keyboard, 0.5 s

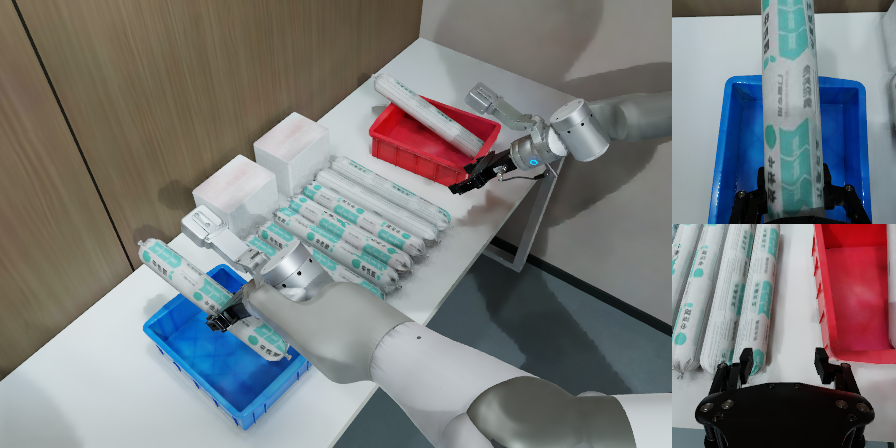R 244 811 829, -55 75 36, 56 1 83, 59. L -171 767 502, -51 78 37, 58 0 81, 40. Camera 919, 0 75 66, 100 1 0

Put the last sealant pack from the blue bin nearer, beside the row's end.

R> d1 f2 w125 i4 q2 j6 L> d129 f14 s4 i2 e2 j2 x40
